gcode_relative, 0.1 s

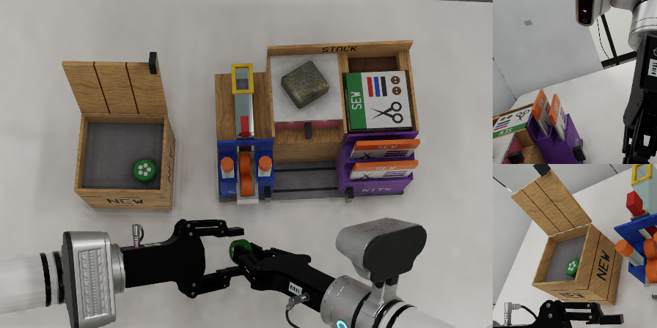R 279 13 124, 41 70 -59, 30 -71 -64, 14. L 281 33 126, 23 -90 -36, -93 -10 -34, 41. Camera 165 10 905, 28 1 -96, 5 -100 0

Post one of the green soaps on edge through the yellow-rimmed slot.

T1 G91 G1 X0.5 Y1.0 Z1.9 A0.0 B0.0 C0.0 S0.0
T2 G91 G1 X0.4 Y0.3 Z0.3 A0.0 B0.0 C0.0 S42.1
